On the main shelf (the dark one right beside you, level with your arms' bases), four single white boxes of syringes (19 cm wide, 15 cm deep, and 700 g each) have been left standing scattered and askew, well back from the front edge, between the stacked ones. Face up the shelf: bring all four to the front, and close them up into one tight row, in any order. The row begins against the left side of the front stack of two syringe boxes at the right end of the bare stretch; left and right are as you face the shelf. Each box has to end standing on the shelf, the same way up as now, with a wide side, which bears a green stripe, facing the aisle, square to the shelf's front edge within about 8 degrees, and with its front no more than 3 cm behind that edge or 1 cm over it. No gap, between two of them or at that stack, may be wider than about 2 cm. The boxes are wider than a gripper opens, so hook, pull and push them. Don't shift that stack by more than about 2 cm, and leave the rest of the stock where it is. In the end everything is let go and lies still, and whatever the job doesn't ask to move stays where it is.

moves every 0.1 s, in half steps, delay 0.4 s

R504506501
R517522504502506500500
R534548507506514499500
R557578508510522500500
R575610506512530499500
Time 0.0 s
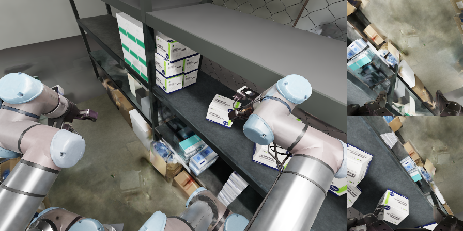C546 R579631373499588548400501496087 L411631366500587549400502496087

R591638503516536499500
R599662493518542498500
R601678484520546498500
R596688471522548497500
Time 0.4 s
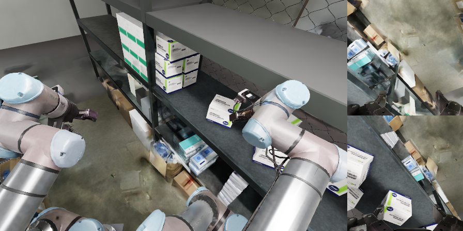C546 R583638374502587550400502502087 L411631366500587549400502496087

R586688463522548495500
R572682454522546495500
R557668451520544496500
R541648452518538496500
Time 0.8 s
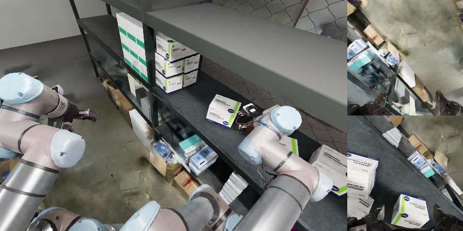C546 R595657373512583555402502519087 L411631366500587549400502496087

R528622457514532497500
R518590468510524498500
R509558477508516498500
R505534487504508499500
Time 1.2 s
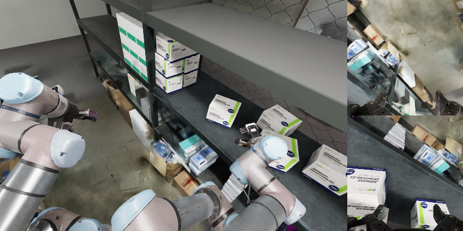C546 R604679368524577558407501538087 L411631366500587549400502496087

R503516493
R502508498
hold
hold
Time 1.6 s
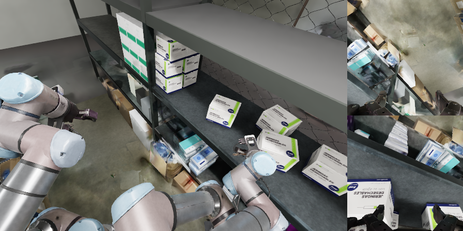C546 R605689364531575559411500546087 L411631366500587549400502496087

hold
hold
hold
R507494503
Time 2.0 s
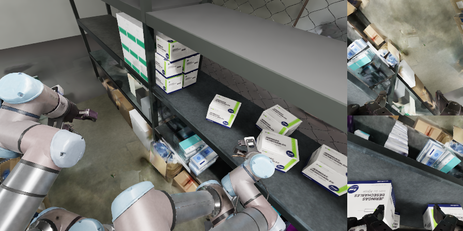C546 R606690364531574559412500547087 L411631366500587549400502496087

R521482510
R543462521497500503500
R574442537493498504500
R604428557489498506500
R636422579487496507500
R665428601485496507500
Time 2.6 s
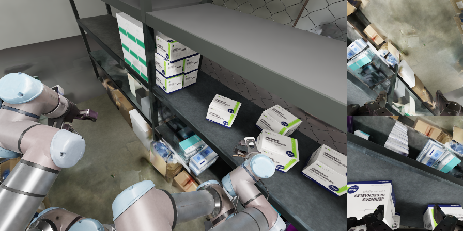C546 R607689364531575559412500547087 L411631366500587549400502496087

R692442620483496508500
R708466639481496508500
R665484612485496507500
R667506621485496507500
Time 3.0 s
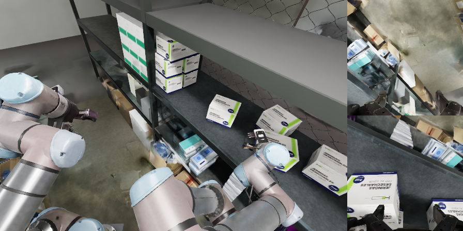C546 R623679373528579555411499546087 L411631366500587549400502496087

R667530628485496507500
R673552639485494507500
R670570643485494505500
R654582634485494505500
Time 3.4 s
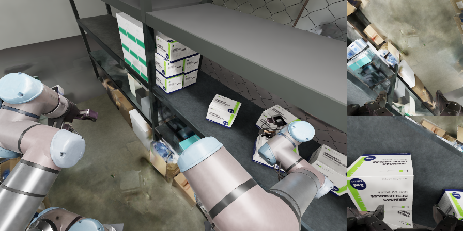C546 R642676386524583551410499544087 L411631366500587549400502496087

R627580616489496504500
R592566586491496504500
R557544557494498501500
R532526534
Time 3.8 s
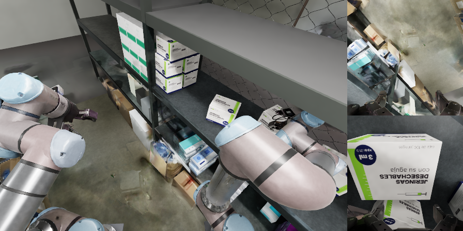C546 R663683402521586546409499542087 L411631366500587549400502496087

R516512519
R508504510
R504500507
R501498504
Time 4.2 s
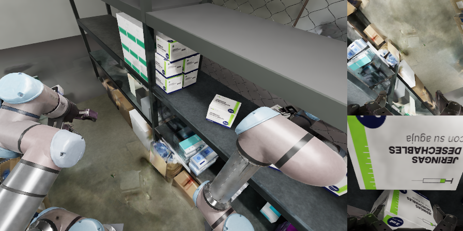C546 R673690411519588543409500541087 L411631366500587549400502496087

hold
hold
hold
hold
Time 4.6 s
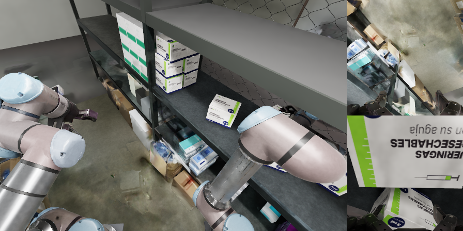C546 R674691413519588543409500541087 L411631366500587549400502496087

hold
R500522498
R497564495
R496588493500502502500
R497582495
R497560495
R499538496
R499522496
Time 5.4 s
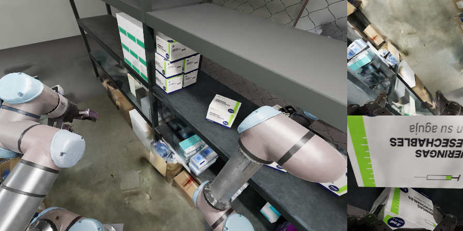C546 R674696413520588543409500541087 L411631366500587549400502496087

R500514498
R500508498
R502506498
hold
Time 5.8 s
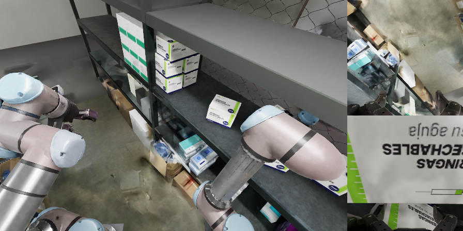C546 R674701412519588543409500542087 L411631366500587549400502496087

hold
hold
hold
hold
